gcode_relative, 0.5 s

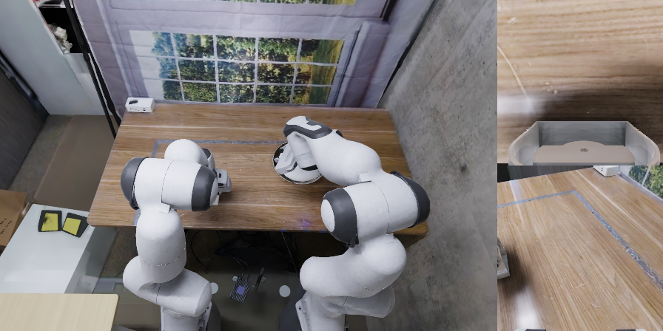R 522 -102 241, 30 63 -72, 90 -43 0, 36. L 441 195 68, 0 0 -100, -3 -100 0, 75. Camera -187 32 1217, 56 -1 -83, 0 -100 1

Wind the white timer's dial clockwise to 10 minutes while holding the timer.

T1 G91 G1 X1.2 Y10.2 Z-3.9 A0.0 B0.0 C0.0 S36.5
T2 G91 G1 X10.9 Y-2.5 Z37.9 A-1.1 B1.5 C3.4 S70.5
